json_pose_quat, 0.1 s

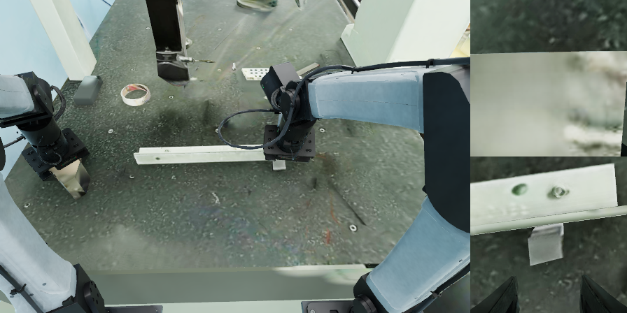R 334 -123 68, 31 -2 -95, -10 -100 -1, 44. L 331 382 37, 16 18 -97, 72 -70 -1, 57. Camera -81 4 569, 64 -2 -77, -3 -100 1
{"right": {"position": [0.334, -0.123, 0.068], "rotation": [0.005, 0.986, -0.049, 0.157], "gripper": 0.044}, "left": {"position": [0.331, 0.382, 0.037], "rotation": [0.051, -0.915, -0.386, -0.107], "gripper": 0.057}}

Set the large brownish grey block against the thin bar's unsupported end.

{"right": {"position": [0.333, -0.122, 0.068], "gripper": 0.045}, "left": {"position": [0.315, 0.351, 0.075], "rotation": [0.041, -0.942, -0.310, -0.122], "gripper": 0.016}}
